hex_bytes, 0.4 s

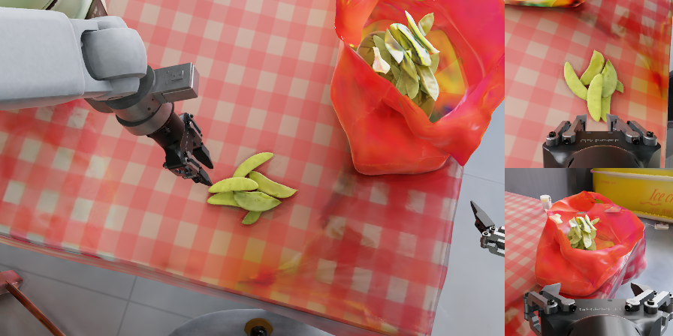R 351 844 205, -22 58 79, 96 1 26, 102. L -69 968 264, 38 89 -24, -2 -26 -97, 30. Camera 1021, 0 96 27, 100 0 0

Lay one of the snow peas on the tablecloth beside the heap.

8008008008008008000008357FF8297FC7FA80FB58
